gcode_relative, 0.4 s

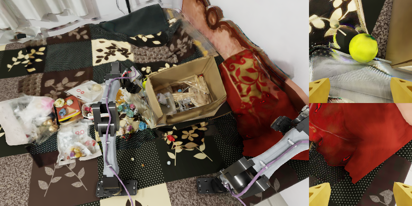R 168 -498 254, 37 -36 -86, -71 -71 -1, 69. L 576 157 80, 42 -57 -70, -83 -55 -5, 66. Camera -106 47 951, 53 0 -85, -2 -100 -2

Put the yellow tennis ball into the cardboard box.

T1 G91 G1 X0.0 Y0.0 Z0.0 A0.0 B0.0 C0.0 S68.7
T2 G91 G1 X25.9 Y-25.3 Z-37.5 A1.0 B-0.7 C0.3 S66.6
